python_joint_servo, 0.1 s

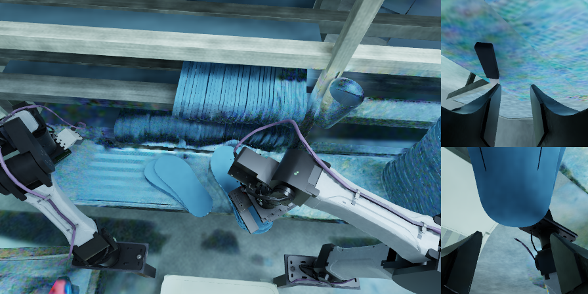R joints 63 79 79 -83 5 29, 96 -115 206, 14 8 -99, 56 -83 1, 85. L joints 39 116 78 -47 -10 77, 255 599 30, -4 20 -98, -61 -78 -13, 36. Camera -93 1 858, 50 1 -87, 7 -100 3
right.servo_j([1.104, 1.379, 1.386, -1.441, 0.090, 0.510])
right.gripper.move(0.085)
left.servo_j([0.679, 2.025, 1.361, -0.815, -0.179, 1.337])
left.gripper.move(0.036)

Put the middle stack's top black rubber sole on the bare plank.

right.gripper.move(0.086)
left.servo_j([0.679, 1.971, 1.383, -0.819, -0.162, 1.336])
